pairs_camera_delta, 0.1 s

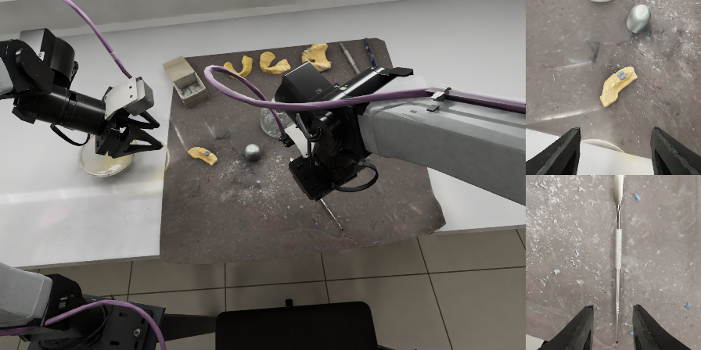R 98 14 540, 1 34 94, 86 -49 17, 25. L -201 -75 565, 70 19 69, 27 82 -51, 46. Camera 566, -7 -42 -90

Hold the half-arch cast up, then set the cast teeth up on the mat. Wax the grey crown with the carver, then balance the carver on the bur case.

R: position x=+0 y=-4 z=-3 rotation rx=+0.3 ry=+0.4 rz=+0.8 grip=-1 | L: position x=+17 y=-4 z=+9 rotation rx=+4.9 ry=+7.3 rz=+6.0 grip=-1
